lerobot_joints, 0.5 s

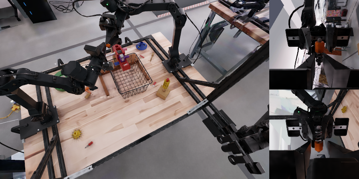R joints -25 98 97 -36 -65 55, 37 -12 363, -68 69 -25, 18 -18 -97, 28. L joints -14 96 58 65 -56 113, 39 13 361, 69 -68 25, 18 -17 -97, 12. Camera -445 102 774, 44 -23 -87, -46 -89 1
{"right_j1.pos": -25.1, "right_j2.pos": 98.4, "right_j3.pos": 97.4, "right_j4.pos": -35.6, "right_j5.pos": -65.4, "right_j6.pos": 54.9, "right_grip.pos": 35, "left_j1.pos": -13.7, "left_j2.pos": 95.8, "left_j3.pos": 57.6, "left_j4.pos": 65.4, "left_j5.pos": -56.4, "left_j6.pos": 113.1, "left_grip.pos": 15}

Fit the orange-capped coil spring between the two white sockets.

{"right_j1.pos": -25.0, "right_j2.pos": 98.2, "right_j3.pos": 97.5, "right_j4.pos": -35.7, "right_j5.pos": -65.3, "right_j6.pos": 54.8, "right_grip.pos": 0, "left_j1.pos": -13.8, "left_j2.pos": 95.8, "left_j3.pos": 57.6, "left_j4.pos": 65.4, "left_j5.pos": -56.4, "left_j6.pos": 113.1, "left_grip.pos": 0}
